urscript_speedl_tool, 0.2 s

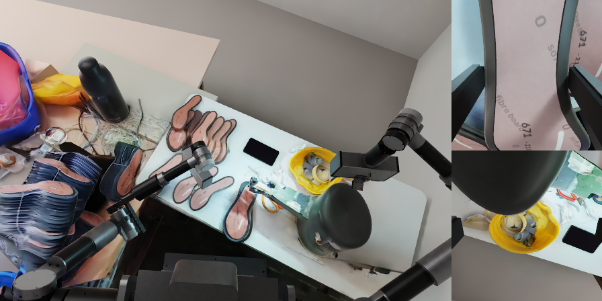R 389 930 301, 0 100 1, -100 0 10, 82. L -99 1266 410, -9 99 -6, 55 0 -83, 50. Camera 1356, 2 92 39, 100 -2 0

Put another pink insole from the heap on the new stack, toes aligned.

speedl(in_tool([0.000, 0.000, 0.000, 0.00, 0.00, 0.00]), a=5) # right
rq_move(0) # right
speedl(in_tool([-0.136, -0.217, 0.021, -0.03, -0.10, -0.45]), a=5) # left
rq_move(133) # left
